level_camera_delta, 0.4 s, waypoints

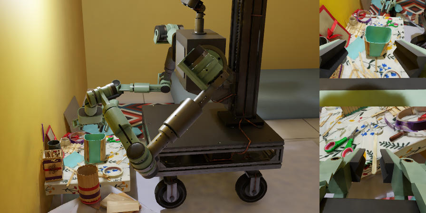R -319 844 1936, -15 57 -81, -94 18 30, 23. L -310 649 1517, -19 65 74, 97 1 24, 68. Base. Head 0 58. Camera 876, 0 34 94, 100 0 0

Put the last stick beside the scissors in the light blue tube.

R500522502499502500501 L500500500500500500502 B500500500 E500499
